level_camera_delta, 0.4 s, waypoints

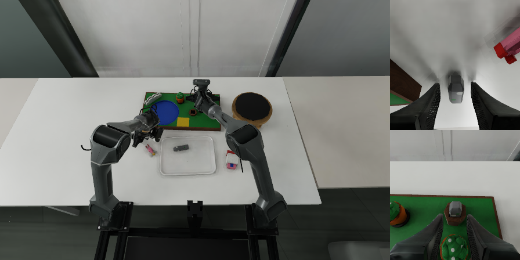R 41 802 688, 3 68 74, 100 -1 -3, 32. L -285 888 502, -48 87 13, -26 0 -97, 43. Camera 907, 0 86 52, 100 0 0

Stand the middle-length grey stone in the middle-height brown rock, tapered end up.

R501493502502500500501 L500500500500500500501
